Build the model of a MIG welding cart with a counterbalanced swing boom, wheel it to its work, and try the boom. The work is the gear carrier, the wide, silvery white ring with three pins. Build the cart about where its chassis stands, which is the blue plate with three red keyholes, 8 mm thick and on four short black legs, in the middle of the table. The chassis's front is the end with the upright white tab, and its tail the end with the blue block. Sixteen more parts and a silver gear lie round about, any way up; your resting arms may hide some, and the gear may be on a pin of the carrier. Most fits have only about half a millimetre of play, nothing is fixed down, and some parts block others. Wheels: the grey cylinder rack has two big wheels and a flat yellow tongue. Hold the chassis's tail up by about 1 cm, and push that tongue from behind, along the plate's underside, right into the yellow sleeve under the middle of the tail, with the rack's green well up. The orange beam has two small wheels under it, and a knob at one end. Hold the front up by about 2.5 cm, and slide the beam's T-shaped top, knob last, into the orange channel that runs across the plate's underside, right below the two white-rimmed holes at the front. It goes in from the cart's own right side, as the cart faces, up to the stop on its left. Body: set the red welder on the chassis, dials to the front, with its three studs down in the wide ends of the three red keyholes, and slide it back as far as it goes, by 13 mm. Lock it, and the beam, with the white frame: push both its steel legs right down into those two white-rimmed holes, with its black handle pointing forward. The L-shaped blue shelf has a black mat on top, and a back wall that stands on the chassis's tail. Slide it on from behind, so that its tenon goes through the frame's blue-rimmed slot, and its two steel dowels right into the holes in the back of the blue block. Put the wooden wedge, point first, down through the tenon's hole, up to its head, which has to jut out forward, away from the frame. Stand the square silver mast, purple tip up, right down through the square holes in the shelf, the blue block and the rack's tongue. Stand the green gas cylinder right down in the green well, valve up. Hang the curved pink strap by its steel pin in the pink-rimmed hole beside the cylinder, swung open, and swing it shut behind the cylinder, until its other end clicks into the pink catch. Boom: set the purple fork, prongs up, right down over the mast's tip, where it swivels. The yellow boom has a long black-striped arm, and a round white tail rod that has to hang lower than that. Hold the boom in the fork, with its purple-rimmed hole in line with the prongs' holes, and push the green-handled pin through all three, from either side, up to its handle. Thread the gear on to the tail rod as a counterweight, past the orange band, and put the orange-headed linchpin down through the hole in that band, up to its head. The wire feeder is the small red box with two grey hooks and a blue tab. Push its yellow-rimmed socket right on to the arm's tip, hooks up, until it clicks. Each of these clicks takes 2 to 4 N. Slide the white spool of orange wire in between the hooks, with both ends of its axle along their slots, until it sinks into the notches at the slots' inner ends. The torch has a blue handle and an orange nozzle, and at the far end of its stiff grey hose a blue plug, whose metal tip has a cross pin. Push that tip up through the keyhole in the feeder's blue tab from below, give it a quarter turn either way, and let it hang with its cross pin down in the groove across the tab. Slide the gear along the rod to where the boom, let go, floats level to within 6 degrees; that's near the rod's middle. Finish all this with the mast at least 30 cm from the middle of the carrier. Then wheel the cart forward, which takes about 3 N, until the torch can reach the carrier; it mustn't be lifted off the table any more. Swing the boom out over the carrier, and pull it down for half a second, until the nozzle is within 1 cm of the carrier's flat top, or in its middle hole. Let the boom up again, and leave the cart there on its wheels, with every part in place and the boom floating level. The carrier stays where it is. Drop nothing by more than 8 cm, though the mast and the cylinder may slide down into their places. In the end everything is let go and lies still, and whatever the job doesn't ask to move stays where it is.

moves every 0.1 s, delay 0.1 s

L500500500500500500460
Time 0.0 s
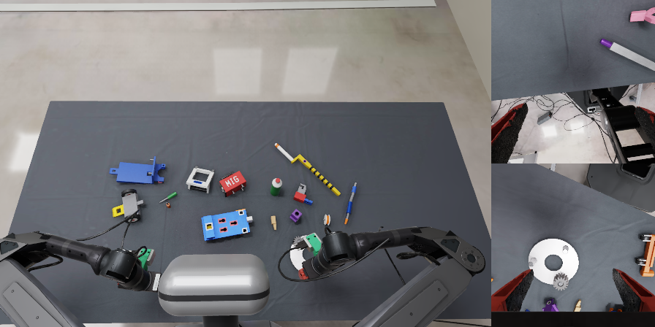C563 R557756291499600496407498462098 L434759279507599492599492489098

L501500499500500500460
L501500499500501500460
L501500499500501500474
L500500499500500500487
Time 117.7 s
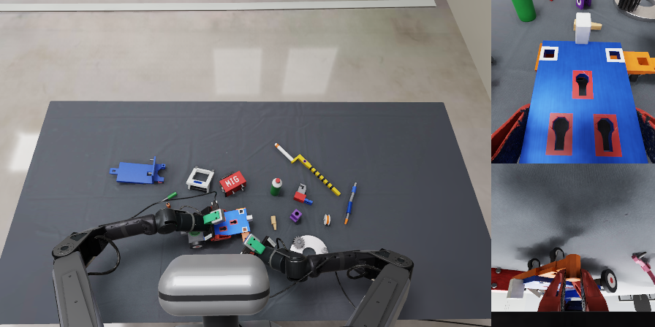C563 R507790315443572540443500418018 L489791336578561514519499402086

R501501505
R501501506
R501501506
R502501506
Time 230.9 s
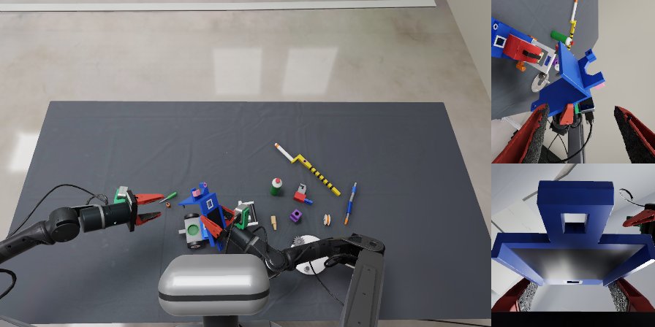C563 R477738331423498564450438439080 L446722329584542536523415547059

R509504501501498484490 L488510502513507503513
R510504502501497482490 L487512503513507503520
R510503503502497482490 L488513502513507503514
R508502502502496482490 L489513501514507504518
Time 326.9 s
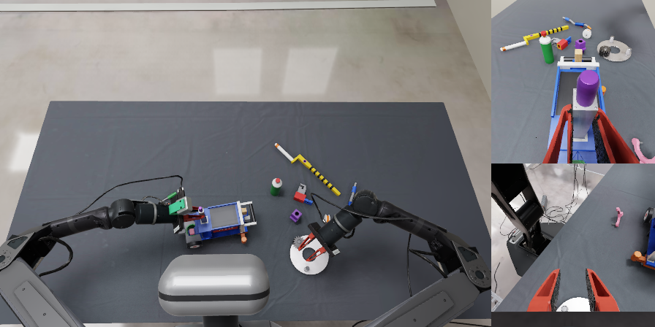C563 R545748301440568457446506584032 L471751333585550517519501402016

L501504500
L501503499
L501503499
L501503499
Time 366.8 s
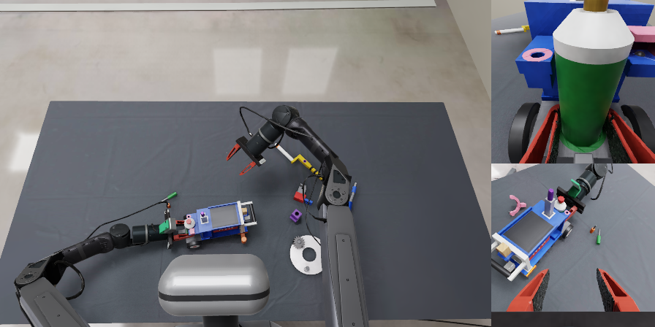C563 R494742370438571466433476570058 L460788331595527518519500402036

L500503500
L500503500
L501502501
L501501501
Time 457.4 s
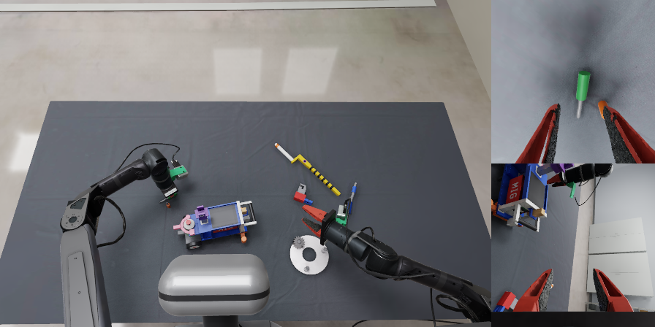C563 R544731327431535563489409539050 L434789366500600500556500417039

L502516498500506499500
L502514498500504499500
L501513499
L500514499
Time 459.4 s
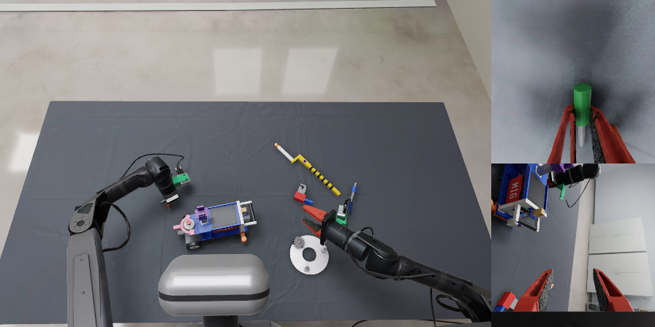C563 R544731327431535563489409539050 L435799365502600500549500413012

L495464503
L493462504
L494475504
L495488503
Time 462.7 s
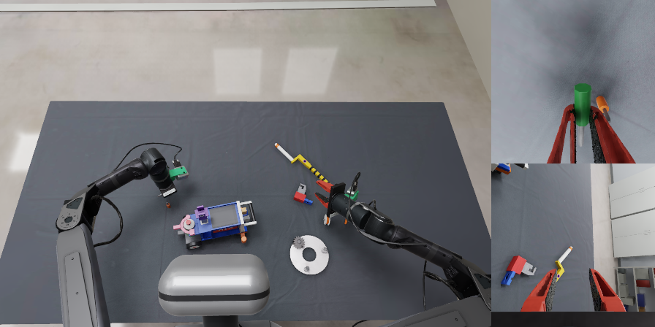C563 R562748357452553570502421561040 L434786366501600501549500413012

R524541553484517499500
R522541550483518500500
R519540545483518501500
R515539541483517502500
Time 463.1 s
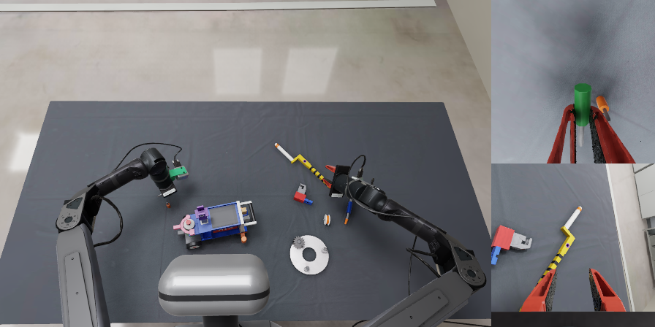C563 R574764377471569566519437575040 L434786366501600501549500413012

R511537536483517502500
R506535531483517503500
R500532525483516504500
R496529520483516504500
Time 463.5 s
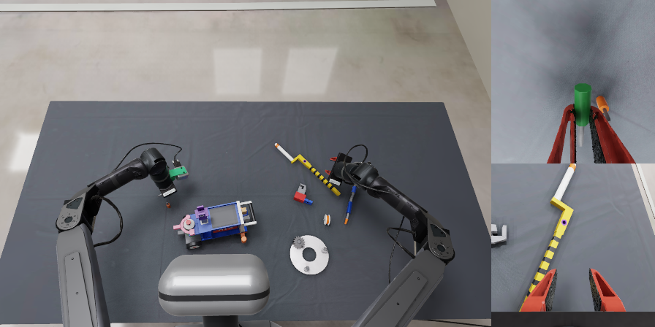C563 R582778390484583553541457580040 L434786366501600501549500413012

R492526516484515504500
R487522512485513505500
R483519508486512505500
R482516505488511505500
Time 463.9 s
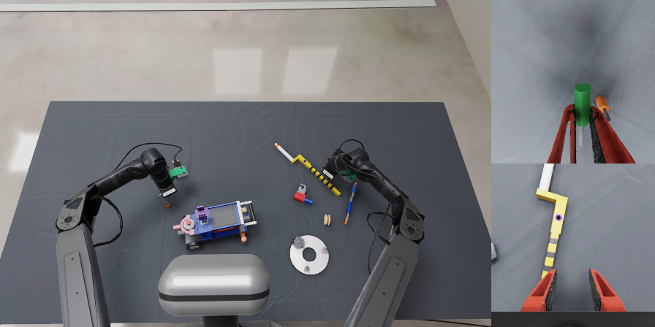C563 R581787396488592536561478576040 L434786366501600501549500413012

R481513503489510505500
R482510502490509505500
R482508501492507505500
R483506500494506504500
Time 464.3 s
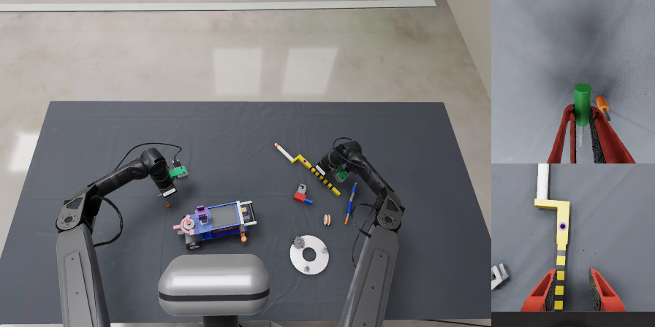C563 R576792397486596524573493568040 L434786366501600501549500413012

R487504499495504503500
R492503498497502502500
R496502499
R498502499
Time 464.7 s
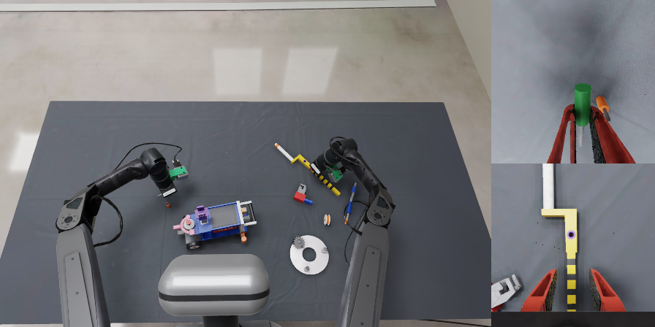C563 R573793397483597520576500565040 L434786366501600501549500413012

R499502499
R498502499
R498501499
R498501499
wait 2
R498506500
R497512501
R495514501
R495514501
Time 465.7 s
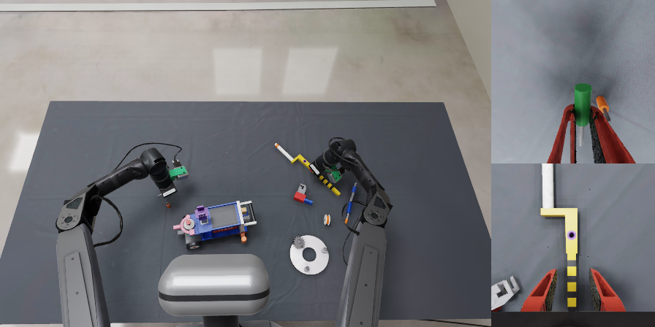C563 R572795397484597519576500565040 L434786366501600501549500413012

R495514503
R497513503
R496510502
R496506501
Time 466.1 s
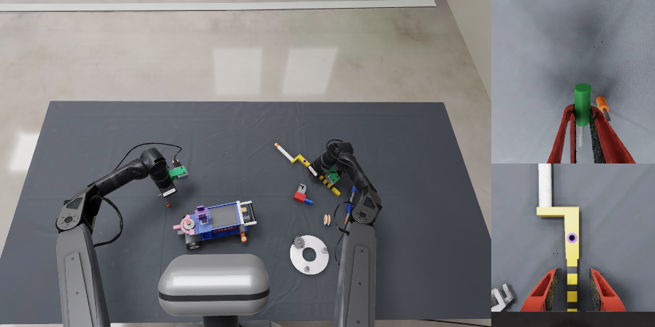C563 R572800397483597519576500565040 L434786366501600501549500413012

R498503501
hold
R500501500500500499460
R499501500500500499460
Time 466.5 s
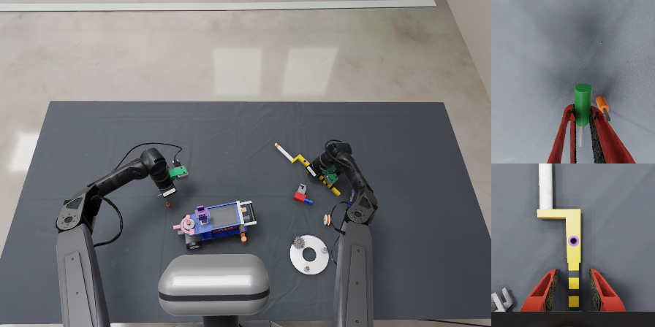C563 R571801398483597519576500565033 L434786366501600501549500413012

R499501500500500500475
R500500500500500500489
R499501500500500500489
R500500500500500500489
R500497500
R499493500
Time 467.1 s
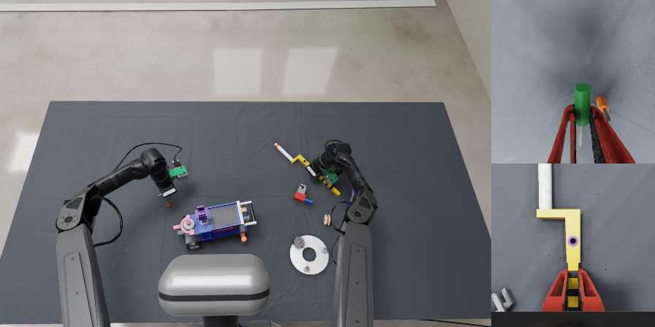C563 R571801398484597519576500565012 L434786366501600501549500413012

R500483500
R505476501
R509468503
R509466503
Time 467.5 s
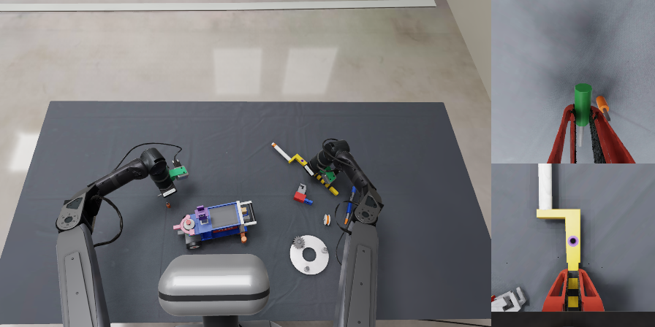C563 R568796397483597518575501566012 L434786366501600501549500413012

R507477503
R506489503
R504497501
R504498500
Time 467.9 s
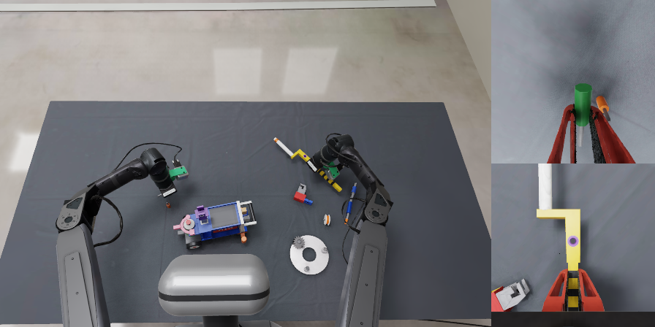C563 R569790397483597519576500565012 L434786366501600501549500413012

R504498500
R504498500
R503498501
R501498501
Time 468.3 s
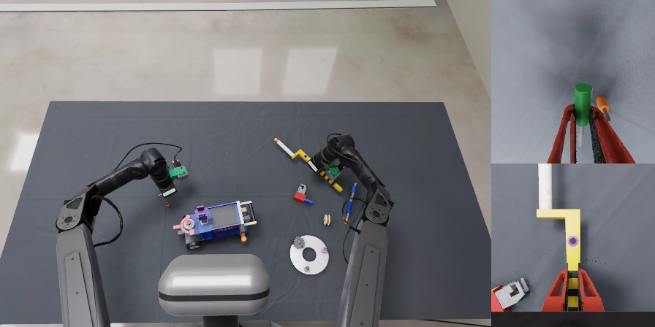C563 R570790397483597519576500565012 L434786366501600501549500413012

R501498501
hold
hold
hold
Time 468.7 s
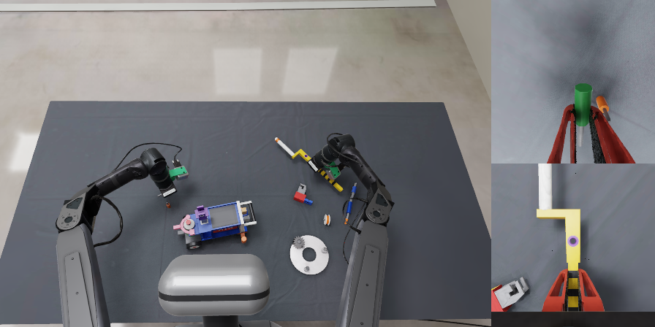C563 R570789397483597519576500565012 L434786366501600501549500413012

hold
R497494495501496499490 L503496499499496499490
R495487491502492499490 L507491497498492497490
R494479485504487498490 L512485495497488495490
R496475482506484497490 L514480496497485494490
R496473480507483496490 L515478496498484493490
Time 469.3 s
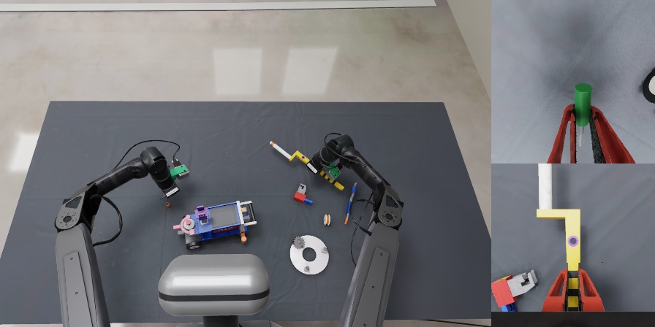C563 R566784393483596521566495575012 L438783363506600497561494421012

R497474480507484495490 L515477496498484493490
R496474481508484494490 L515477496498484493490
R495474482509484493490 L514477497497484493490
R495475484510485493490 L515477496497484492490
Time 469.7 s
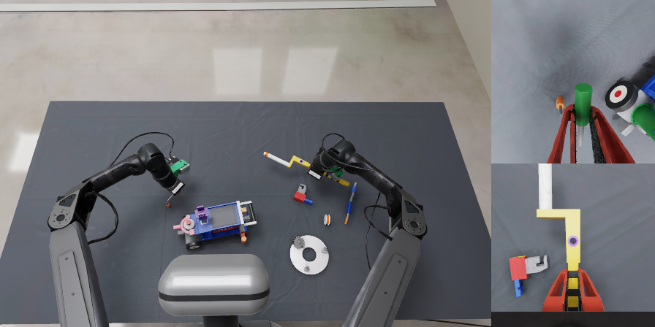C563 R564773386485595527545482587012 L444775360516599495577484438012

R494475485511486493490 L515477496498484492490
R493475487511487492490 L515477495498484493490
R492475488511487492490 L514478495497484493490
R490475489512487493490 L515477496497484493490
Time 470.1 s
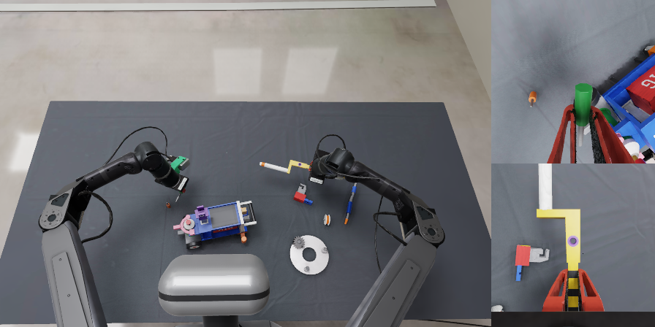C563 R561763380488591539525465590012 L451767358528596496587473459012

R489475490512487493490 L515477496498484493490
R487475491513488492490 L515477495498484492490
R485474492514488492490 L515477495498484492490
R482474491514487493490 L514478495497483493490
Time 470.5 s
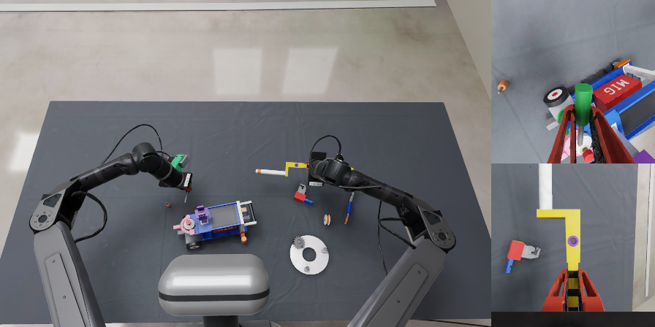C563 R556753377490584553504447585012 L458759355538593499591463483012

R482474492514488494490 L515477495497484493490
R480474492514489494490 L515477495498485493490
R477473492514489494490 L515478495498485493490
R480479493511491496490 L509484498499490495490
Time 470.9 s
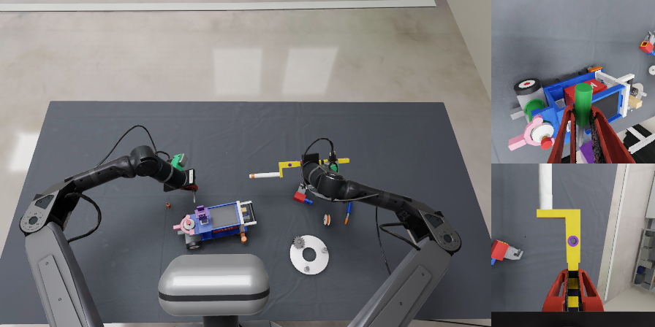C563 R548743374488573567487432572012 L464751352546589504588454507012

R485486495508493498490 L504490500501495497490
R488491496506495498490 L502493501501496498490
R488490496506495498490 L503494500500496498490
R487489496506495498490 L504494501500496498490
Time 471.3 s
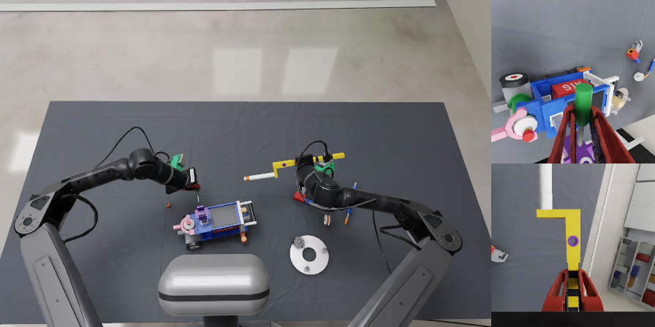C563 R543737372484566574478425563012 L467748351549587507585450515012

R490492497504496498490 L503495501
R490493497504496498490 L501497501
R488492496505496499490 L500498502
R485491495506495499490 L500498502
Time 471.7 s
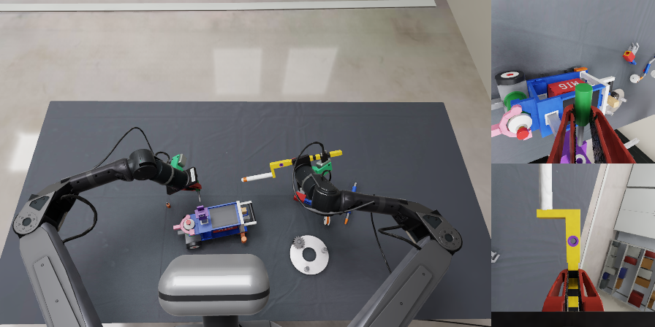C563 R540733371482561577474422556012 L467747351550586508584449517012

R485490495505495499490 L501498502
R485491495505495499490 L501498502
R487491496505496499490
R486492495505496499490
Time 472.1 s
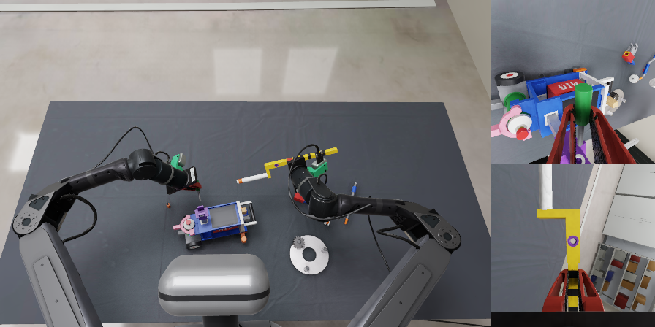C563 R536730369479556580470418549012 L467746352550586509584449517012

R486492495505496499490
R485491495505495499490
R485491494505495499490
R485491494505495499490
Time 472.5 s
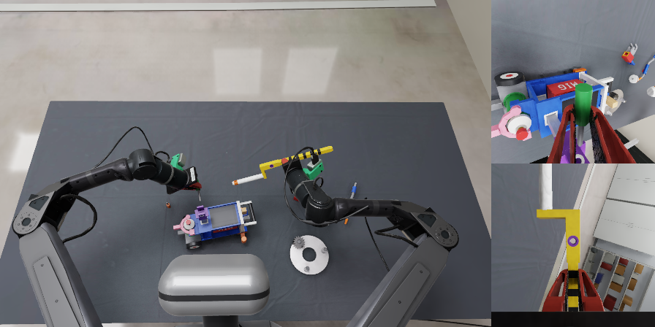C563 R531726367475551582467416542012 L467746352550586509584449517012

R484492494505495499490
R488494496504497500490
R488494495504497500490
R487494494504496500490
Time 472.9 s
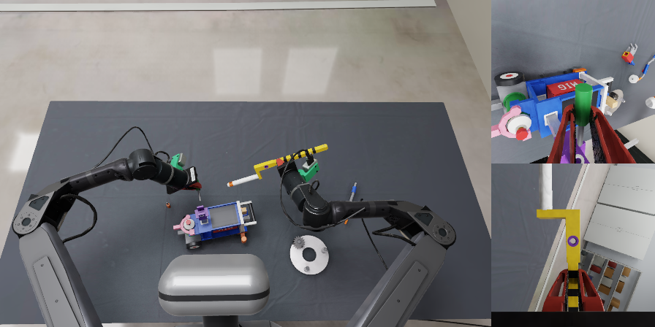C563 R527723366472546584464413535012 L467746352550586509584449517012

R484494493504495500490
R484494493504495500490
R484494492505495500490
R485495492505496500490
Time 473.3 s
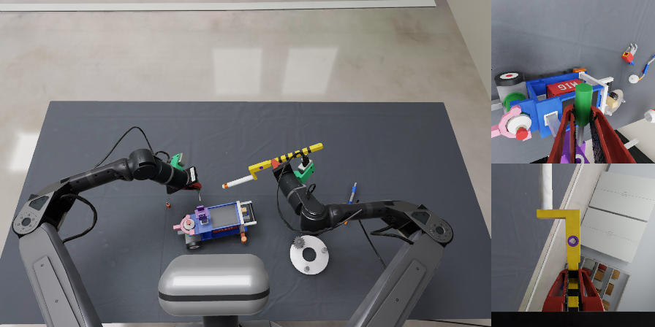C563 R523720363467540586463411528012 L467746352550586509584449517012

R486496493504496500490
R485496492503496500490
R485495492503496500490
R483495491504495501490
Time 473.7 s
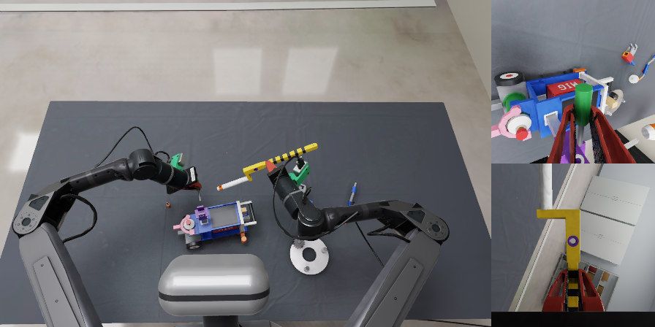C563 R518718361464535586462410521012 L467746352550586509584449517012

R484495491504495501490
R484496491504496501490
R484496491503496500490
R484497491503495500490
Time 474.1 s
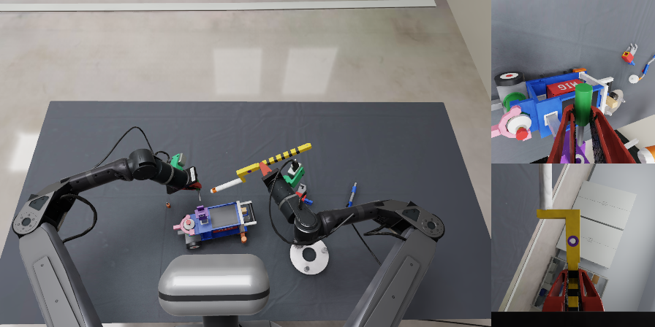C563 R513715358459530586462408514012 L467746352550586509584449517012

R487497493503496501490
R488497493503497501490
R486498491502496501490
R484497490503496501490
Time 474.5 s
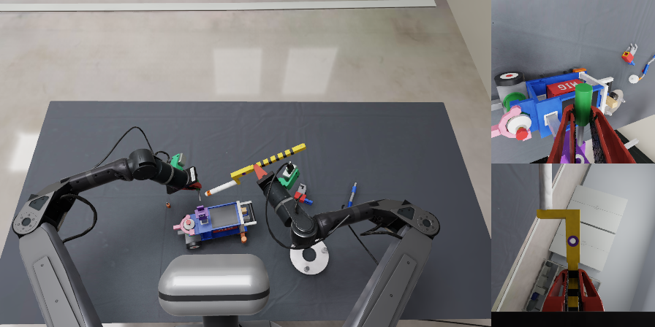C563 R509713356455526586462408508012 L467746352550586509584449517012

R485497490503496501490
R484497489503495502490
R485497490503495502490
R485498490503496501490
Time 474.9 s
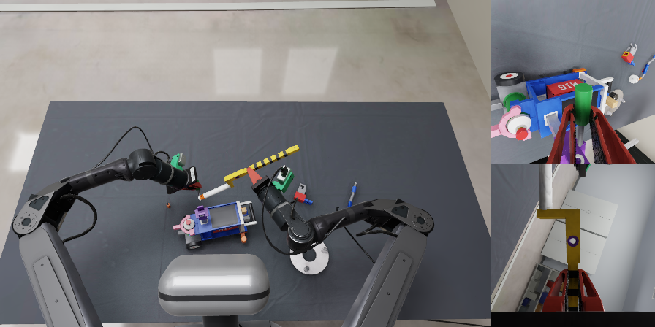C563 R504711352451521585464407502012 L467746352550586509584449517012

R486498491502496501490
R486498490502496502490
R486498490502497502490
R484499488502496502490
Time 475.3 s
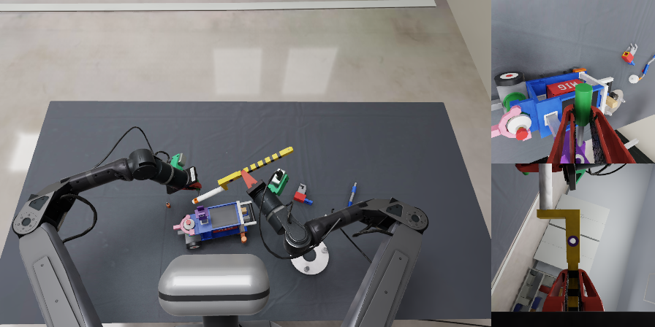C563 R500709349447517583466406497012 L467746352550586509584449517012

R483498488503495502490
R485499488502496502490
R485499489502496503490
R484498488502496503490
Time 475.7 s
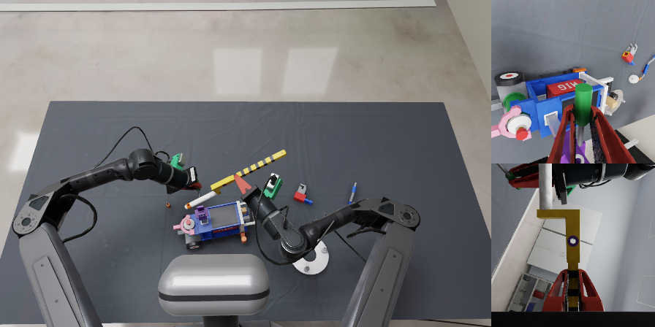C563 R495708346443512581469405493012 L467746352550586509584449517012

R487499490502497502490
R487500489501496502490
R486500489501497503490
R486501488501497504490
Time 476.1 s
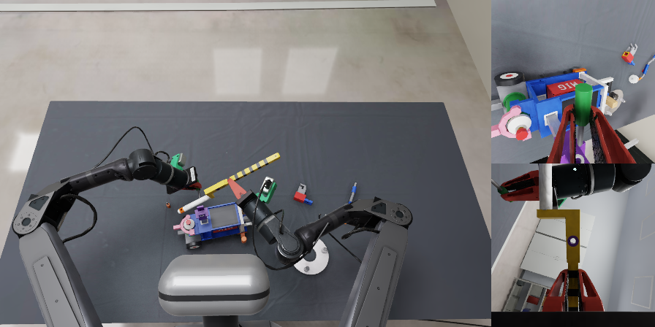C563 R491707342440508580472405489012 L467746352550586509584449517012

R484501487501496504490
R485502487501496504490
R485501487501496504490
R485501487501497504490
